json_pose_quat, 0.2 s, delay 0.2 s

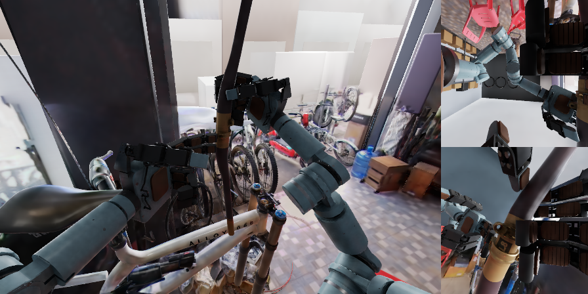R 471 -133 1620, -23 97 -1, -97 -23 0, 28, tips -71 -76 105, -76 -116 113, -51 -122 109, -14 -81 61, 5 -92 53. L 340 -70 1519, -52 -85 8, 78 -50 -37, 142, tips -81 48 120, -115 206 91, -91 219 86, -12 82 60, 8 92 52. Base. Head -15 25. Camera 43 -13 1697, 87 -23 -44, -26 -96 -1
{"right": {"position": [0.471, -0.133, 1.620], "rotation": [0.436, -0.557, 0.439, 0.554], "gripper": 0.028, "thumb": [-0.071, -0.076, 0.105], "index": [-0.076, -0.116, 0.113], "middle": [-0.051, -0.122, 0.109], "ring": [-0.014, -0.081, 0.061], "little": [0.005, -0.092, 0.053]}, "left": {"position": [0.340, -0.070, 1.519], "rotation": [0.232, 0.517, 0.440, -0.696], "gripper": 0.142, "thumb": [-0.081, 0.048, 0.120], "index": [-0.115, 0.206, 0.091], "middle": [-0.091, 0.219, 0.086], "ring": [-0.012, 0.082, 0.060], "little": [0.008, 0.092, 0.052]}, "base": [0.000, 0.000, 0.000], "head": [-0.263, 0.440]}

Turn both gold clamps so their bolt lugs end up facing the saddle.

{"right": {"position": [0.472, -0.135, 1.620], "rotation": [0.466, -0.531, 0.473, 0.527], "gripper": 0.000, "index": [-0.076, -0.117, 0.114], "ring": [-0.014, -0.082, 0.062]}, "left": {"position": [0.339, -0.073, 1.520], "rotation": [0.236, 0.519, 0.443, -0.692], "gripper": 0.145, "thumb": [-0.080, 0.048, 0.120], "index": [-0.116, 0.206, 0.091], "middle": [-0.090, 0.218, 0.087], "little": [0.008, 0.092, 0.053]}}
